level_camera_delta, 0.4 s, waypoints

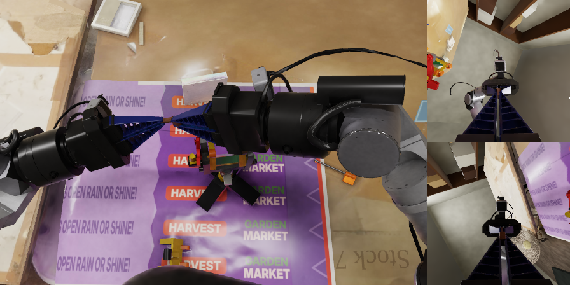R -56 517 226, -88 40 27, 29 88 -37, 9. L -91 530 230, 94 -17 30, -28 -88 37, 6. Camera 862, 0 94 34, 100 0 0

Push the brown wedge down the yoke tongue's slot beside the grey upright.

R500500500500500500491 L494501499500500500509
